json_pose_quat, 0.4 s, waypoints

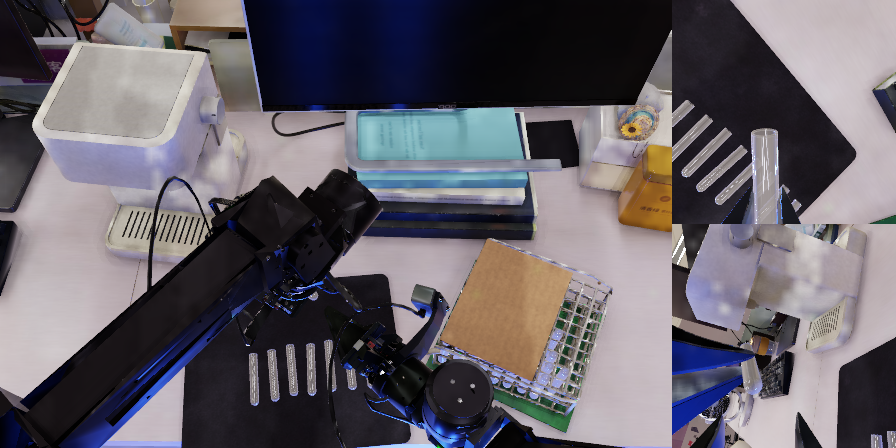R 324 30 167, 72 69 -6, 20 -30 -93, 32. L 368 86 183, 37 16 -91, 79 -57 22, 10. Camera 3 -1 866, 54 4 -84, 2 -100 -4
{"right": {"position": [0.324, 0.030, 0.167], "rotation": [0.571, -0.711, 0.159, -0.377], "gripper": 0.032}, "left": {"position": [0.368, 0.086, 0.183], "rotation": [0.020, 0.862, 0.463, 0.206], "gripper": 0.010}}

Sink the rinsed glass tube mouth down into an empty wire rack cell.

{"right": {"position": [0.332, 0.039, 0.171], "rotation": [0.607, -0.642, 0.258, -0.390], "gripper": 0.033}, "left": {"position": [0.360, 0.085, 0.179], "rotation": [-0.001, 0.859, 0.488, 0.153], "gripper": 0.004}}
